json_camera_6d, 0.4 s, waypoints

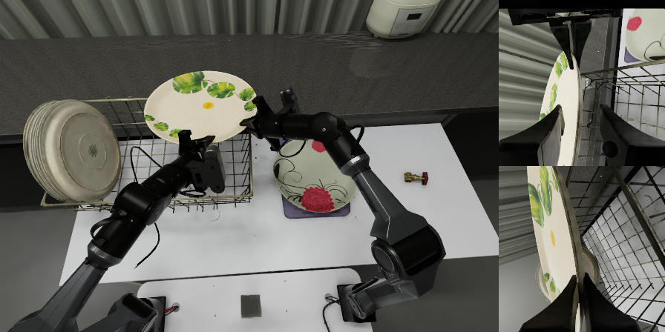R -10 -108 663, -76 -14 64, 34 74 57, 3. L -87 -43 607, 43 -51 74, 16 86 49, 38. Camera 865, 0 -47 -88
{"right": {"position": [-0.010, -0.108, 0.663], "rotation": [0.557, -0.654, 0.512, 0.345, 0.743, 0.574], "gripper": 0.003}, "left": {"position": [-0.087, -0.043, 0.607], "rotation": [0.887, 0.096, -0.451, 0.158, 0.856, 0.493], "gripper": 0.038}}

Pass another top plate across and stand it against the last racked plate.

{"right": {"position": [-0.010, -0.107, 0.664], "rotation": [0.566, -0.649, 0.508, 0.342, 0.746, 0.572], "gripper": 0.000}, "left": {"position": [-0.076, -0.062, 0.628], "rotation": [0.883, 0.094, -0.459, 0.168, 0.851, 0.497], "gripper": 0.012}}
